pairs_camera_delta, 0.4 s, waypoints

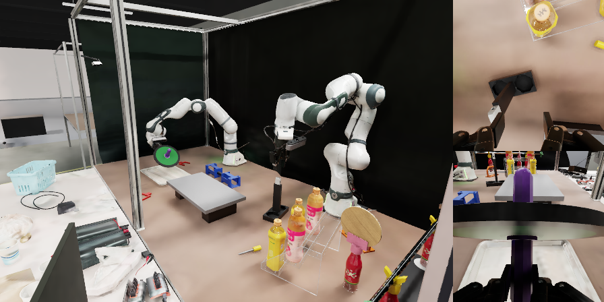R -487 64 2017, 53 62 -58, -81 16 -57, 28. L 258 76 1247, -3 91 42, -77 25 -59, 52. Camera 755, 0 -96 -28

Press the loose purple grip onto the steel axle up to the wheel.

R: position x=-20 y=+30 z=+25 rotation rx=+0.2 ry=-0.6 rz=+0.4 grip=-28 | L: position x=+26 y=+19 z=-45 rotation rx=-4.5 ry=-0.1 rz=-0.1 grip=+1
